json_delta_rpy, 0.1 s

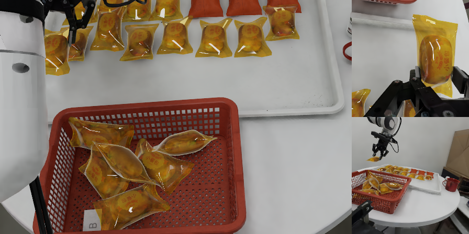R 627 253 158, -28 24 -93, -19 93 30, 50. Camera -97 -209 855, 61 21 -76, 19 -97 -12

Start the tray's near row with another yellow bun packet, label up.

{"arm": {"position": {"x": -0.1, "y": 2.7, "z": -20.9}, "rotation": {"roll": 0.0, "pitch": 0.0, "yaw": 0.3}, "grip": 0.11}}
